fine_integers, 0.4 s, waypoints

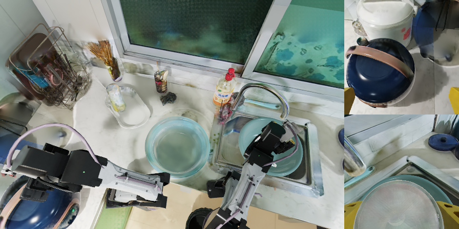R 169 -442 224, 44 -81 -39, -89 -46 -4, 65. L 41 420 395, 17 79 -60, 98 -21 0, 94. Camera -120 31 972, 49 -3 -87, -8 -100 -1
16939,-44177,22391,19015,-11978,12920,6511,4061,42003,39491,-18585,-15067,-9357,9384

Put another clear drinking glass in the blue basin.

16819,-55554,13063,18822,-13081,11038,2400,4050,42013,39483,-18589,-15062,-9356,9400
